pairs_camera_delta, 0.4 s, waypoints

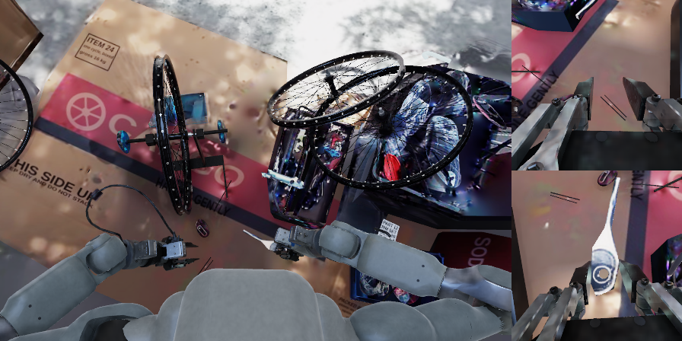R 67 237 1269, -47 20 86, 24 -91 35, 35. L -180 247 1218, 63 14 76, 16 94 -30, 35. Camera 1461, 0 -31 -95

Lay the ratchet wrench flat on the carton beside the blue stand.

R: position x=-32 y=+20 z=+0 rotation rx=+0.3 ry=-6.4 rz=-18.2 grip=-34 | L: position x=+90 y=-1 z=+12 rotation rx=-0.3 ry=+3.7 rz=+11.5 grip=-1
